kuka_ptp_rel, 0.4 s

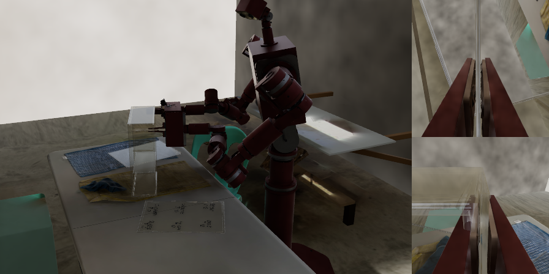R joints 132 -83 -131 -103 -33 52 50, 581 -148 304, 100 10 -1, 10 -100 0, 3. L joints 33 94 7 -85 40 82 11, 551 19 275, 98 -19 -9, -3 29 -96, 2. Base. Head 22 60. Camera 296 1954 951, 1 -94 -34, -100 -2 0

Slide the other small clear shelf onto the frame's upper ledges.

R: GRIP(0.0)
L: PTP_REL {A1 1.62, A2 -0.69, A3 0.68, A4 3.42, A5 3.60, A6 -2.52, A7 -8.52}
L: GRIP(0.0)
